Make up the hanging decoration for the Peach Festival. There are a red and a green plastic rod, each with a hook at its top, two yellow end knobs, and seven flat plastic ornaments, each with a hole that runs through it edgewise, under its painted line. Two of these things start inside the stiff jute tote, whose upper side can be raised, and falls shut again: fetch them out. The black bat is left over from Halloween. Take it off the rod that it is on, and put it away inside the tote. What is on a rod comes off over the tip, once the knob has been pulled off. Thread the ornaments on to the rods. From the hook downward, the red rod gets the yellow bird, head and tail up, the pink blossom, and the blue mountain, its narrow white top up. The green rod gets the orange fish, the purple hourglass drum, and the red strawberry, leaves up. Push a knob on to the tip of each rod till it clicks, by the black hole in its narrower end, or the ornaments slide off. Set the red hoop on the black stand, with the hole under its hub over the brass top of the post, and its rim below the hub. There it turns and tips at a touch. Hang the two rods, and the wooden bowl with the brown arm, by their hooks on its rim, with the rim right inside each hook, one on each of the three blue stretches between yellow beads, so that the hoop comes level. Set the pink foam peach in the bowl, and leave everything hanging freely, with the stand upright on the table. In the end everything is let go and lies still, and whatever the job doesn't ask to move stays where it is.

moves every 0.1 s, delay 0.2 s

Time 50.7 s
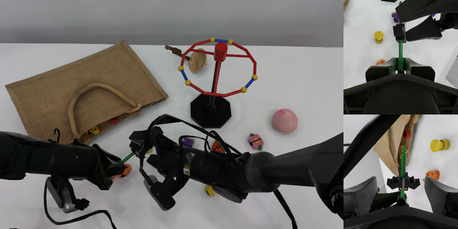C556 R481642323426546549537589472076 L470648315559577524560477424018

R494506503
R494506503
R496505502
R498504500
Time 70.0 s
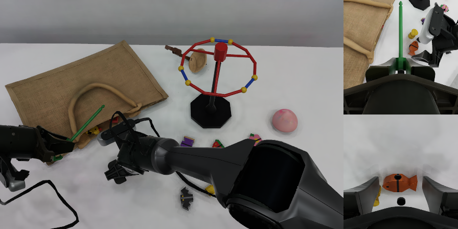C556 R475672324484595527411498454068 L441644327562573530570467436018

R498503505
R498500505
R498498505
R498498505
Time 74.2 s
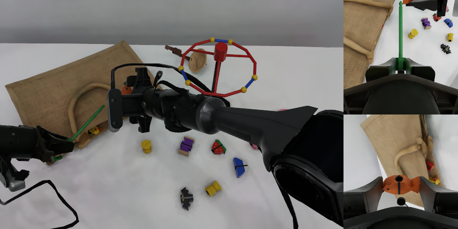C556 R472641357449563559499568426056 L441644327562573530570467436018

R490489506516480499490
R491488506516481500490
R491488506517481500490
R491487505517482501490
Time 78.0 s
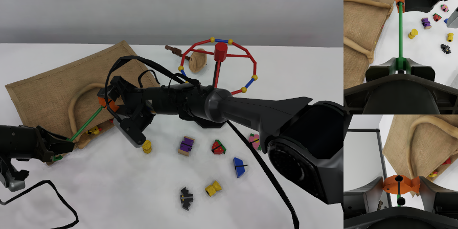C556 R460638351418546534542589481056 L441644327562573530570467436018

R495500493
R496500496
R498499498
hold
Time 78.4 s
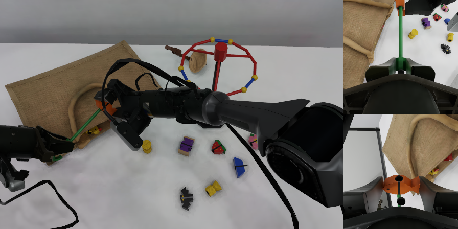C556 R458638350418546534542589481056 L441644327562573530570467437018

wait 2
R496500494
R491502488
R487503483
R485503481
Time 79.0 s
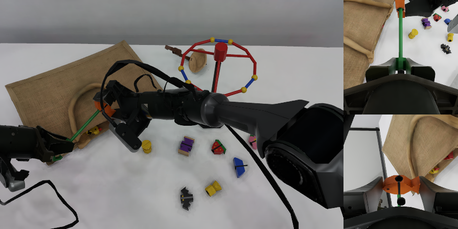C556 R457638349418546534542589481056 L441644327562573530570467437018

R490502488500500500522
R496500495500500500522
R499499499500500500518
R501500502
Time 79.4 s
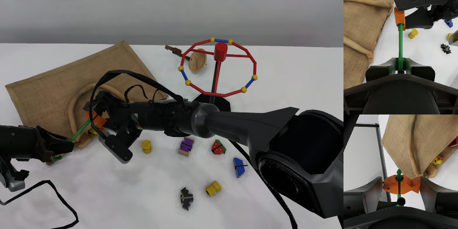C556 R453639343418546534543589482058 L441644327562573530570467437018

R501500502
R501499502
R501499502
R514494497499501500500
R528489493498502500500
R531487491498503501500
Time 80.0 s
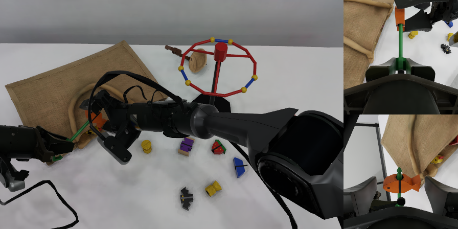C556 R453639342418546533543589482076 L441644327562573530570467437018

R525492494495508501500
R518499495492512500500
R514507493488516497500
R513514491485517494500
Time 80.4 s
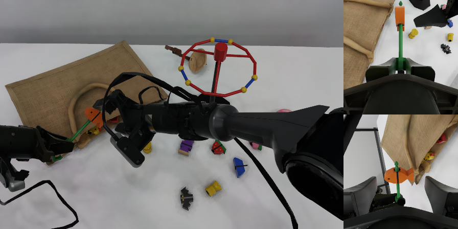C556 R462636340420548537542587475076 L441644327562573530570467437018

R511516487484517493487
R512517485483517493487
R514515486483519493492
R515514488484520494500
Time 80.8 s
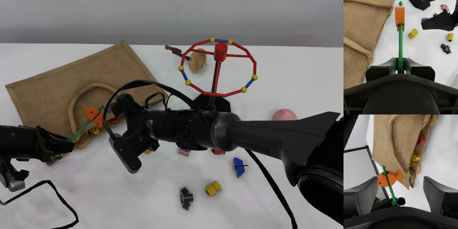C556 R467639338432559543540580455068 L441644327562573530570467437018

R517512492487520494500
R518511495488520494500
R520509499489521495500
R520508502489523496500
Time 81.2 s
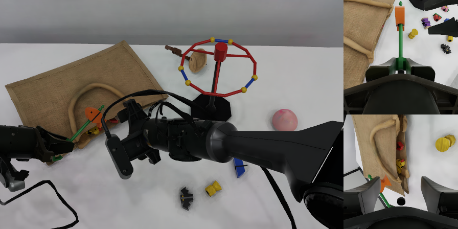C556 R472643335446570547532569435064 L441644327562573530570467437018

R517505505492521497500 L512506493498501497490
R514502507494518498500 L524512486496502493490
R512502507495516499500 L534517481495503490490
R507501505497510499500 L528514485496502492490
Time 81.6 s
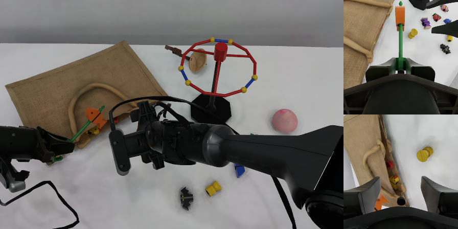C556 R479646335461578550520560422064 L441644326562573529570466437018

R511505503494513498500 L516508492497501495490
R515509503491516497500 L507504497
R520514500487519496500 L504503498
R521518497485519495500 L504503498
